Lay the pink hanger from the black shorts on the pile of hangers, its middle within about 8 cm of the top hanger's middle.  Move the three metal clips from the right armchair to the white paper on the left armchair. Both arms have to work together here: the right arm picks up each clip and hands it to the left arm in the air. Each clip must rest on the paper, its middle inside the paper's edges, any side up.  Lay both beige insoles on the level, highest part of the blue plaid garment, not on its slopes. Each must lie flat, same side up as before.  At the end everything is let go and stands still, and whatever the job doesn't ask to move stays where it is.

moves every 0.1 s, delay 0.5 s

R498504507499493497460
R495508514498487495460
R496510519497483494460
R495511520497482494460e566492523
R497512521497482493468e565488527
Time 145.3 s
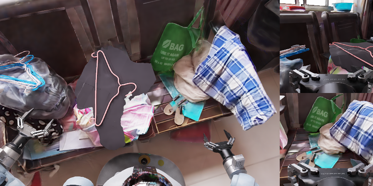C572 R586771285486557581599502515104e563733141 L389733302543531585589499455104e410749175

R495514519496482493481
R496512519497482493493
R496512520497482493500
R497513520497483493500
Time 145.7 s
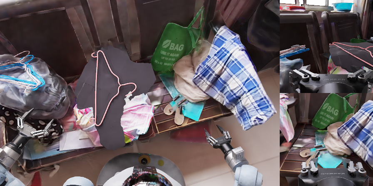C572 R584774291475561575594496534057e579733147 L389733302543531585589499455104e410749175

R497512520497482493500
R497512520497482493500e542479548
R498512521497482493500e538477551
R497513519496482493500
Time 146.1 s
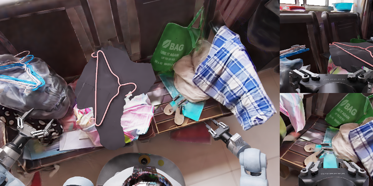C572 R582778298464566566583490555032e601730158 L389733302543531585589499455104e410749175

R498512520496483493500
R498511521497483493500
R498510522497483493500
R498510522497482493500
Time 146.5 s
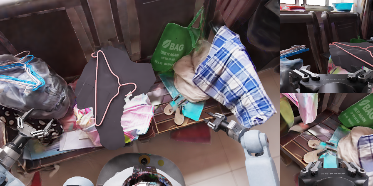C572 R579782306456573553564485575032e618723176 L389733302543531585589499455104e410749175

R497509524498482494500
R497509524498483494500
R496509524498483493500
R496509524497483493500
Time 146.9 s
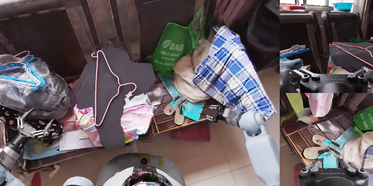C572 R577788314451581534537484591032e627719200 L389733302543531585589499455104e410749175

R496509523497483494500e490495551
R497510523497483494500e490489550
R499511521497483492500
R496513521497483493500
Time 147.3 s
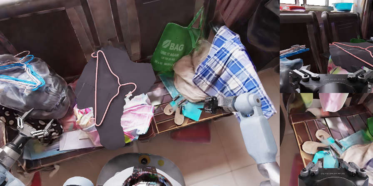C572 R575792321452586519513485598032e625725218 L389733302543531585589499455104e410749175

R496514520497483493500
R496521519497484493500e478488545
R495524517497485494500e477487542
R500516509497491496500
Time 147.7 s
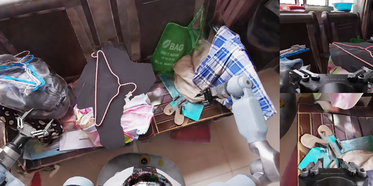C572 R573797331459591502482490598032e619725241 L389733302543531585589499455104e410749175

R501515505498496497500
R501517503499496497500
R495518502499496498500e494491513
R497514502499497499500e498487512
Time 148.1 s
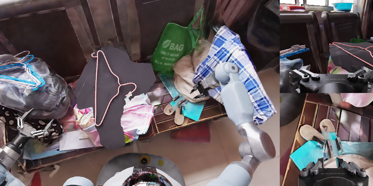C572 R570802338467594491460495591032e610724257 L389733302543531585589499455104e410749175

R504508501
R502507500
R498507499
R499508499e501491505
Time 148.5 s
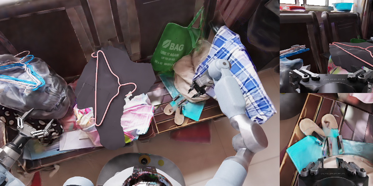C572 R568811341473595485449499586032e604723265 L389733302543531585589499455104e410749175

R499508498e502488506
R504506499
R502506500500499499500
R500506499
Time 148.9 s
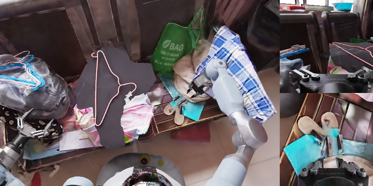C572 R568814341474595484448500585032e603720268 L389733302543531585589499455104e410749175

R499503499
R501502499e501494502
Re501494502
R503500500
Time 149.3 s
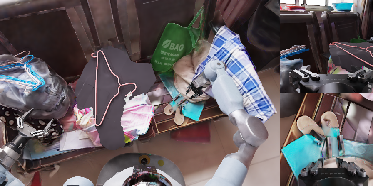C572 R567817341475595484447501585032e603717270 L389733302543531585589499455104e410749175

R502499500
hold
hold
hold
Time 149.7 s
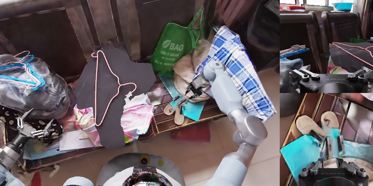C572 R567818341475595483447501585032e603717270 L389733302543531585589499455104e410749175

hold
R498501499
R496502498
R495503497
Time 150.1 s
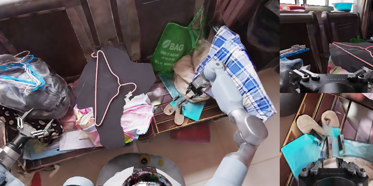C572 R567818341475595484447501585032e603716270 L389733302543531585589499455104e410749175

R497503497
R497503497e503492502
R496503497e503491502
R497503497
R497502498
R497503498
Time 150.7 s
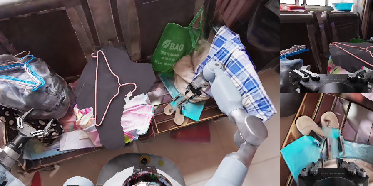C572 R566818340475595484447501585032e603716270 L389733302543531585589499455104e410749175

R497504497
R496505497e501495501
R497504498e501493502
R499503499
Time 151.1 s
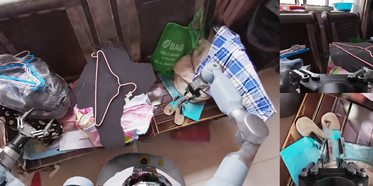C572 R565819339475595483447501585032e604715271 L389733302543531585589499455104e410749175

R498504500
R498505499
R498505499
R500506499
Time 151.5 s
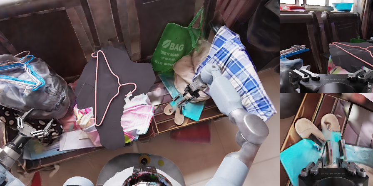C572 R563821338475595483447501585032e604714271 L389733302543531585589499455104e410749175

R500506500
R500506500
R500505500e499497503
R500505500e499496503
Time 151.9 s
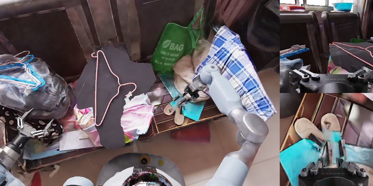C572 R563822338475595484447501585032e604714271 L389733302543531585589499455104e410749175

R501504500
R499504501
R499505501
R499506500
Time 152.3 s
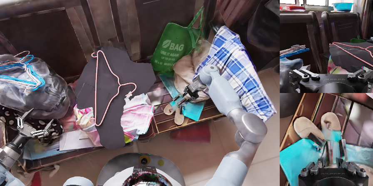C572 R563824338475595484447501585032e603714272 L389733302543531585589499455104e410749175

R500504499
R500503499
R500503499
R500503499
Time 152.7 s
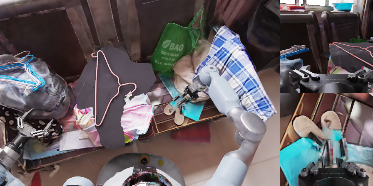C572 R563825338475595484447501585032e602714273 L389733302543531585589499455104e410749175

R500500500
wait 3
R500499500
hold
R500499500500500500492
R500499500500500500492
R500501500500500500494
R499503500
R500502501500500500483
R500502500500500500483
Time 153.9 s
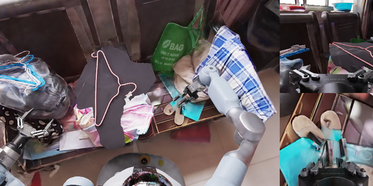C572 R563826338475595484447501585031e602714273 L389733302543531585589499455104e410749175

R500500500500500500487
R499498500500500500492
R499491500500500500492
R499485500500500501492
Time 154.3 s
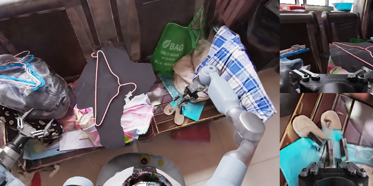C572 R563826338475595483447501585023e602714273 L389733302543531585589499455104e410749175

R499472502
R500463502
R498474504e510483498
R497490502e504491500
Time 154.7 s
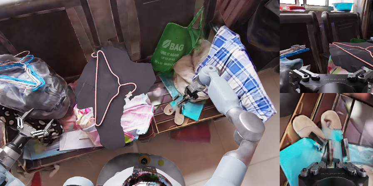C572 R563826338475595483447501585017e601714273 L389733302543531585589499455104e410749175

hold
hold
hold
hold
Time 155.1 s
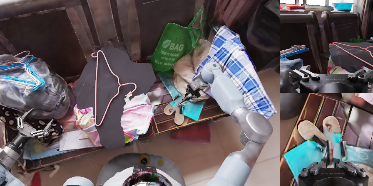C572 R564816338475595483447501585017e606710272 L389733302543531585589499455104e410749175

R500486497501504502490
R500473493502508505490
R498464493502508506490 Le492485486
R492463492502507506490 Le489480481
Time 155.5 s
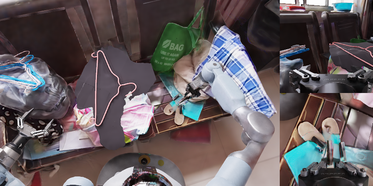C572 R563814338475595483446501584016e607707271 L389733302543531585589499455104e410749174

R489463492502507506490 L501504499
R494476494502504504490
R491477495502503503490 L500498501e490482486
R485471493501505504490 Le488478482
R485464494502506505490 L500503499
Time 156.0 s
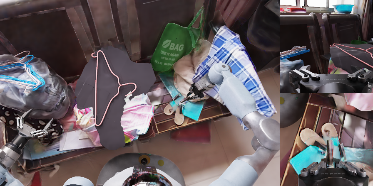C572 R564804335468594488456497590016e615704264 L389733302543530585589499455104e409747172

R489476496501503503490
R486478496501502502490 L501499501500500500460
R481473494501503503490 L501499501500500500460e490482488
R479467494502503503490 L502499500500501501460e490482488
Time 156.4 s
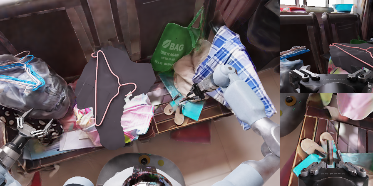C572 R560793332462592492464493593016e621700258 L389733302543530585589500455104e407743169

R486477496501502502490e504489496 L502502499499501501472
R484477496501502502490 L509498502500504503484
R484474495501503502490 L517497503499508505493
R479469494501503503490 L521496504499509506500e477480499
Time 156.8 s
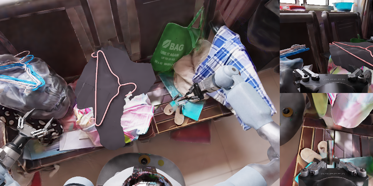C572 R555783330457590495471491595016e624697253 L389733302543531585589499455084e406740167

R485478496501502502490 L514497503499506504500e483481497
R484479496502502502490 L515498502498507505500
R481474495501503503490 L519497503499509506500
R477468494501503503490 L523496504499510507500
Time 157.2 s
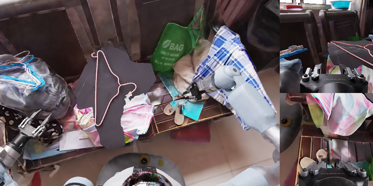C572 R550774328455589498475489596016e626693251 L390733302545532583588501452048e403737165

R485478496 L516498503499506504500
R483481496502502502490 L518497503499508505500e480480504
R477478495501503503490 L524498504498511507500e473474508
R476477494501502502490 L524497504498511507500
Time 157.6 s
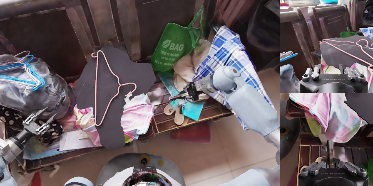C572 R543765326452588501480488597016e627691249 L397733303551538577582506443047e396731166

R474479495502502502490 L527496504498512508500
R471480494502503503490 L532496505497514510500
R467482494501503503490 L537495505497516511500
R466484494501503503490 L537495505498516511500e467465534
